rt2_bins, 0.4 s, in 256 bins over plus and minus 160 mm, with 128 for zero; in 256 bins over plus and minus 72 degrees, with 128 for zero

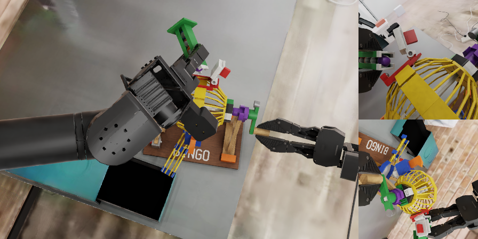R 417 -155 177, 33 90 -29, 85 -15 50, 17. L 561 7 283, 75 -30 -59, -21 73 -64, 28. Camera 154 42 1013, 33 0 -94, -1 -100 0

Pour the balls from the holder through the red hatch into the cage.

0 128 128 128 128 128 128 228 128 128 129 130 124 128 254
